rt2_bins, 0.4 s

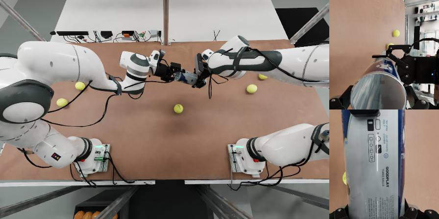R 411 -161 214, -1 45 -89, 100 2 0, 76. L 408 -78 285, 2 -89 -45, 0 -45 89, 89. Camera -52 15 936, 35 1 -94, 0 -100 -1

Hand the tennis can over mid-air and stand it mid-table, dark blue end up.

0 127 127 127 128 128 128 151 128 128 128 128 128 128 154
